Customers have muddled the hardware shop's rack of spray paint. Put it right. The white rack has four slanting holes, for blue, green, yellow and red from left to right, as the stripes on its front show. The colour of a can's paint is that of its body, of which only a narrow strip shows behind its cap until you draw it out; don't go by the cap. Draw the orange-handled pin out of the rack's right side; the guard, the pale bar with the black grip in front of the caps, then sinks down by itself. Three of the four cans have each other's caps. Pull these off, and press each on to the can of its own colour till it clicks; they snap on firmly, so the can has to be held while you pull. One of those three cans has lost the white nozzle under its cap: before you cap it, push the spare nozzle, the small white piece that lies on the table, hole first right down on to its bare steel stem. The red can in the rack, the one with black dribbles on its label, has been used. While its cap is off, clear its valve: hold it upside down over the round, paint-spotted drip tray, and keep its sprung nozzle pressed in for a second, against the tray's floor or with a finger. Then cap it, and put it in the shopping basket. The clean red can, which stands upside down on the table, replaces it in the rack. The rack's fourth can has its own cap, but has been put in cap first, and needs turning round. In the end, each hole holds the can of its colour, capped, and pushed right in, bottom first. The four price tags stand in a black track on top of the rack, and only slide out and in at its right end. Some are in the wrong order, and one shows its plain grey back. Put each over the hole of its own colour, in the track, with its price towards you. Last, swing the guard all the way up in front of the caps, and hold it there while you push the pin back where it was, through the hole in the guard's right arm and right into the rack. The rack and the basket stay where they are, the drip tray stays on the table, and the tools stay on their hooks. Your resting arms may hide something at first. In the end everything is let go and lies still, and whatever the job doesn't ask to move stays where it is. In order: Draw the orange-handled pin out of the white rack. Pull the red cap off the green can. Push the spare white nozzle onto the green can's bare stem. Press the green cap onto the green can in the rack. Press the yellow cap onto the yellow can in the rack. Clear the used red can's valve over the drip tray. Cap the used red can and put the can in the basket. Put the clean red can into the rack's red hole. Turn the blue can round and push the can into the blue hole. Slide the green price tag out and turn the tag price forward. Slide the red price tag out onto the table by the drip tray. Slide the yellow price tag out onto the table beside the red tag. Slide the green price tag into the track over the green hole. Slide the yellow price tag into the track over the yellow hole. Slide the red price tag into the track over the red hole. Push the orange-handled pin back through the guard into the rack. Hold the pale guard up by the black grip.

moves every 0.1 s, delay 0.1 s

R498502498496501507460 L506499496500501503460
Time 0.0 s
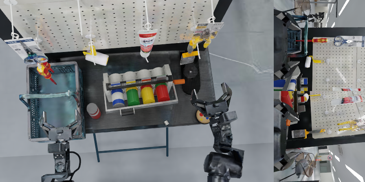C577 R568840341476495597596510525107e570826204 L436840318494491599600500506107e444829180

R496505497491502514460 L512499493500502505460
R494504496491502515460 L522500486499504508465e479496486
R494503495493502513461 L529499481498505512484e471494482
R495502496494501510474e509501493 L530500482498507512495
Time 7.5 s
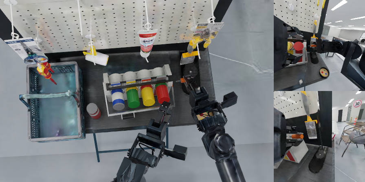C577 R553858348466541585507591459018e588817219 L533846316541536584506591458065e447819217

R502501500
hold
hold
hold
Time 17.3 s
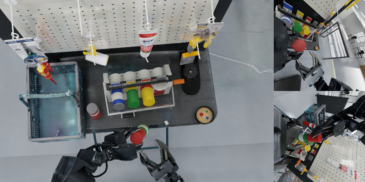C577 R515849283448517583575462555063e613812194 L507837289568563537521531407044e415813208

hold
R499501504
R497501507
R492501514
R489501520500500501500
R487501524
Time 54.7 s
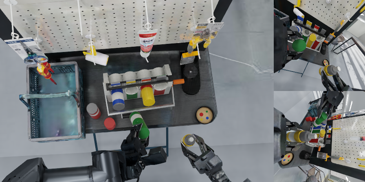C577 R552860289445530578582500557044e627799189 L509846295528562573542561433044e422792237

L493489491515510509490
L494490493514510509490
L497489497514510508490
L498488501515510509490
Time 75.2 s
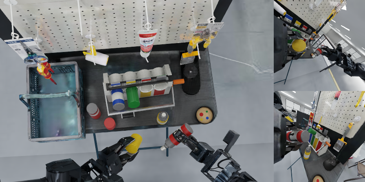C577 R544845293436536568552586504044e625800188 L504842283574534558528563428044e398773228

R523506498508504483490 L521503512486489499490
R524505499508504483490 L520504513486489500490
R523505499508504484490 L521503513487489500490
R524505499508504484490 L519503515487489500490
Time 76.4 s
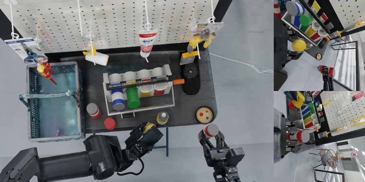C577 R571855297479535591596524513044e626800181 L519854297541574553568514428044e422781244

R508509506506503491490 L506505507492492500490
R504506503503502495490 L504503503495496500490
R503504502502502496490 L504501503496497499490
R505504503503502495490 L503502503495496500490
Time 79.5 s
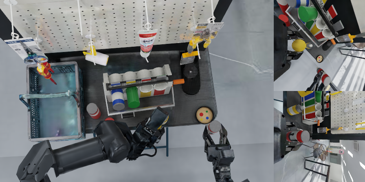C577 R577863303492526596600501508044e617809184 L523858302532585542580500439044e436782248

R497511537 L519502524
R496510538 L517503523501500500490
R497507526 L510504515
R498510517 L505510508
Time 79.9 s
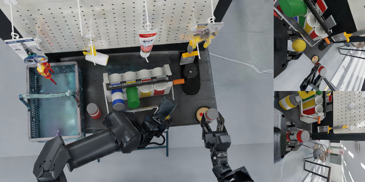C577 R576867315492526596600501508044e609815192 L530859311533584543579500439044e446781250

R499519514 L503517505
R498524509 L501519501
R497522504 L500518498
R498518500 L499515498
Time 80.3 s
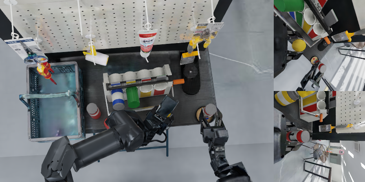C577 R575874320492526596600500508044e603818197 L531864313533584543580500439044e451782250

R499515499 L500513498
R499513497 L500512499
R500516494 L500513499e504510495
R500514494 L499516498e504512494
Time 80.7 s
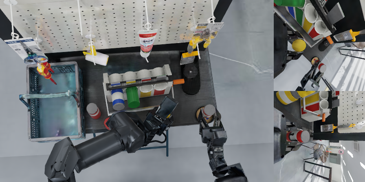C577 R575878320492524597600501508044e600820198 L531868313533584543580500439044e452784249

R499512494 L501518497
R499512494497499499490 L500518497
R499512494497499499490 L498518496
R500512494497500500490 L498512496
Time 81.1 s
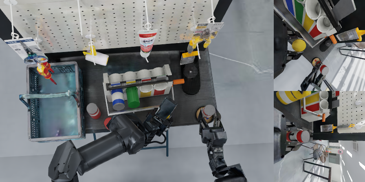C577 R575878320492523597600501508044e599820198 L531873313533584544580500439044e454788247

R500512494497500500490 L498507496
R500512494497500500490 L499494497
R500512494497500500490 L501483498
R500512494496500499490 L502470498
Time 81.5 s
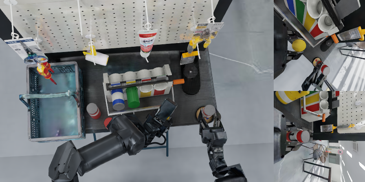C577 R575878320492523597600501508044e599820198 L531874312533584543579500439044e453788247

R500512494496500499490 L502462497
R500512494497500500490 L501469496
R500512494 L499473495504502501490
R500512494497500500490 L497473492507504503490
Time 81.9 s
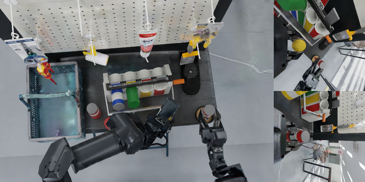C577 R575878320492523597600501508044e599820198 L532862310532584544579501439044e448784249

R500506495497500500490 L496478490510507505490e484499499
R500500495497500500490 L494484490513509507490e485501498
R500486496 L494490488513509507490
R501474498 L494492488512510508490
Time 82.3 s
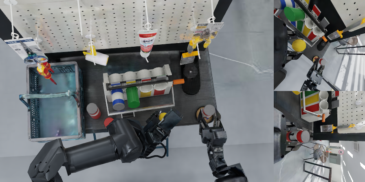C577 R575877320492524597600501508044e600820198 L530854307530580552573516434044e443783249

R502475501 L495495493508506505490
R500476498499498501490e513493491 L495493493510506505490
R496475494498497504490e516491488 L493492491513509508490
R489474487498493509490 L493491487514510509490
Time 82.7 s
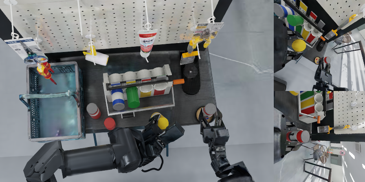C577 R574869319491527596600501509044e607816194 L528851303529574561564532430044e439782249

R485483479496489511490 L492489489514510509490
R484489473495488513490 L492490488514510509490
R484490472494488514490 L492490489515510508490e491498499
R483491472494488513490 L493491489514510508490
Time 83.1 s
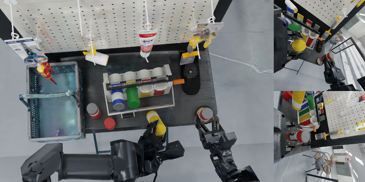C577 R567859311470528591595522524044e615811189 L525846298530562572546557432044e435779249

R484491475495489512490 L493493489512509508490
R491496484497493508490 L496494493508506505490
R493497487497494506490 L497494497508505504490
R491495487497494507490 L497494499509505505490
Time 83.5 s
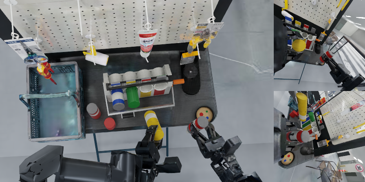C577 R560855303454527584586537535044e620806185 L523843294533554577533570437044e433778249

R492495488498494506490e503497493 L497495498507505505490
R494497489498495505490 L499495499506504504490
R497499494498498504490 L500496500504502502490
R497499495498498503490 L500495501506504503490
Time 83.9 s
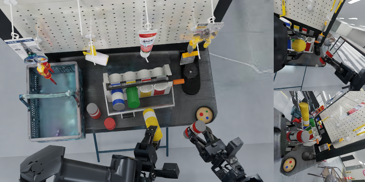C577 R557853299445525580580545540044e622805184 L522842294534549580525577442044e433776249

R497498495499498503490 L500493502509506505490
R496497494499498503490 L500493501510507506490e500498501
R498499496 L501492501510507506490e500498501
L500494500510507506490
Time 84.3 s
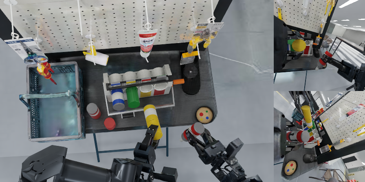C577 R556852297442524578577548542044e622804183 L522839294538541583515585450044e433774250

L500494501509506506490
L501496501505504503490
L501497501
hold
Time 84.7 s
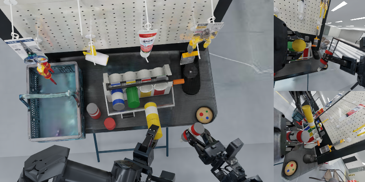C577 R556852296442524578577549542044e622804183 L522837294541536584507590457044e434773251

hold
hold
L498502508502500500490
L496505514
L493509520502500501490
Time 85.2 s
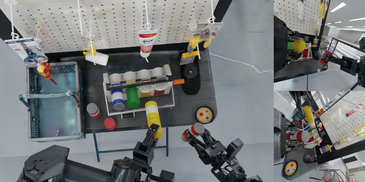C577 R556852296442524578577549542044e622804183 L522838296542535584507591459044e434772251

L493510525
L493511526
L495510522e499506498
L498506514e499507498
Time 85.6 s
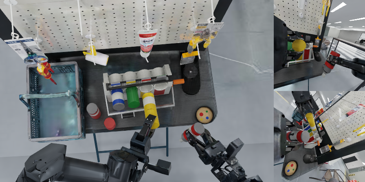C577 R556852296442524578577549542044e622804183 L519842305542534584506591460044e433772251

L498506510
L498505511
L498503508
L499504506
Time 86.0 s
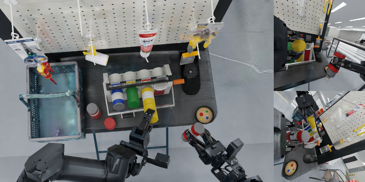C577 R556852296442524578577549542044e622804183 L518844310542534584506591460044e433774250

L500504506
L499504506
L500504506
L500504506e500507498
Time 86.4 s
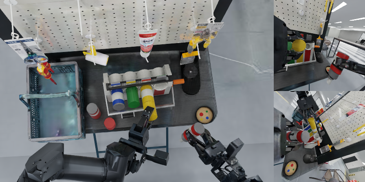C577 R556852296442524578577549542044e622804183 L518845312542534584506591460044e433774250

L499504506e499508497
L499503504
L499501503
hold
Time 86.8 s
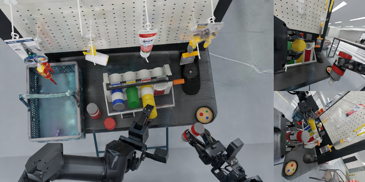C577 R556852296442524578577549542044e622804183 L518846314542534584506591460044e433776250

hold
hold
L499503509
L498507517
L497510520
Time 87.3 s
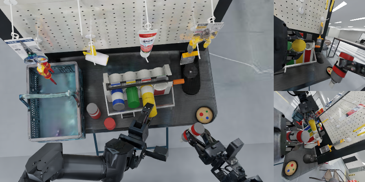C577 R556852296442524578577549542044e622804183 L518847317542534584506591460044e434776250

L497510519
L498509518
L498508516e504510497
L498506513e502510497
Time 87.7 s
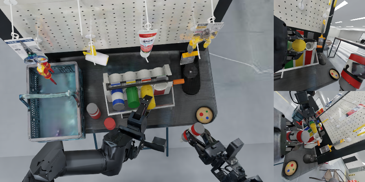C577 R556852296442524578577549542044e622804183 L517851324542534584506591460044e436778250

L498505510
L499503506500499499521
L500500502500500500521
L500499501501500500518
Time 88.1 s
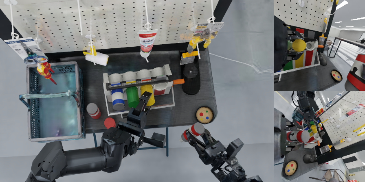C577 R556852296442524578577549542044e622804183 L516852327542534584506591460051e437780249

L500501499500500500506
L500502499
L500503499
L500502499
L501500493
L502497487
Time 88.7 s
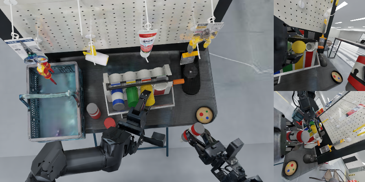C577 R556852296442524578577549542044e622804183 L516852327542533585506592461063e436780249

L503491477
L503487470499499499500
L503492478e491503496
L498499484496496497495e491509494
